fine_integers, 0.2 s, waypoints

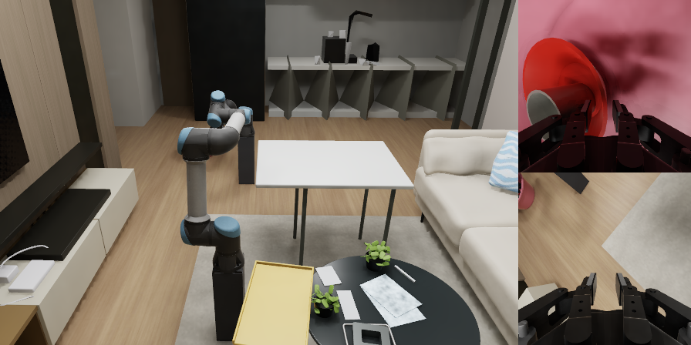R -106 -160 -199, -8 48 -87, 62 -66 -42, 24. L -489 1474 -1002, -49 -17 -86, 82 25 -52, 26. Camera 172 -2320 619, -2 89 -45, 100 2 0
-10571,-16031,-19898,-24796,-8982,-1256,2396,-48945,147355,-100156,-16388,-22308,6399,2580

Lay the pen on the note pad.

-10561,-16061,-19868,-24790,-9008,-1260,2411,-48034,147623,-98860,-16349,-22356,6380,2586
